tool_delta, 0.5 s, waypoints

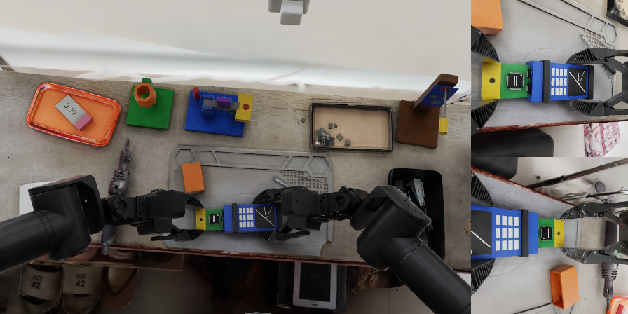R 50 1136 166, -74 67 -3, -4 0 100, 58. L -84 1130 162, 65 76 3, 3 0 -100, 45. Camera 1155, 0 97 26, 100 0 0

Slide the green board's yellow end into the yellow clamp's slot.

R499501500500500500460 L456499459500500500455
